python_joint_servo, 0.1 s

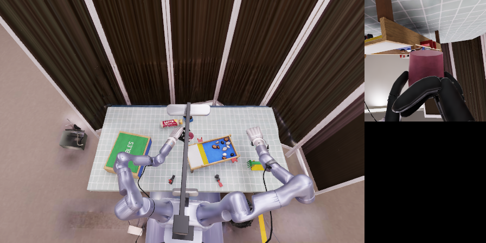R joints 19 -44 45 -106 -11 22 -81, 438 -407 229, -4 17 -98, 98 20 0, 44, tips -32 91 115, -50 126 136, -43 80 79, -55 82 65, -70 76 55. L joints -59 -97 -28 -85 30 47 21, 482 -15 157, -5 -94 -34, 99 -9 12, 60, tips 30 84 124, 51 130 140, 44 69 83, 55 73 67, 70 70 57. Camera -106 -2 1348, 51 3 -86, 4 -100 -1
right.servo_j([0.335, -0.773, 0.790, -1.854, -0.186, 0.393, -1.419])
right.gripper.move(0.044)
right.move_thumb(-0.032, 0.091, 0.115)
right.move_index(-0.050, 0.126, 0.136)
right.move_middle(-0.043, 0.080, 0.079)
right.move_ring(-0.055, 0.082, 0.065)
right.move_little(-0.070, 0.076, 0.055)
left.servo_j([-1.034, -1.691, -0.481, -1.486, 0.517, 0.817, 0.372])
left.gripper.move(0.060)
left.move_thumb(0.030, 0.084, 0.124)
left.move_index(0.051, 0.130, 0.140)
left.move_middle(0.044, 0.069, 0.083)
left.move_ring(0.055, 0.073, 0.067)
left.move_little(0.070, 0.070, 0.057)

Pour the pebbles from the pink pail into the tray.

right.gripper.move(0.050)
right.move_thumb(-0.031, 0.091, 0.114)
right.move_index(-0.050, 0.125, 0.136)
right.move_little(-0.070, 0.077, 0.055)
left.servo_j([-1.165, -1.633, -0.454, -1.514, 0.419, 0.790, 0.484])
left.gripper.move(0.025)
left.move_index(0.051, 0.129, 0.140)
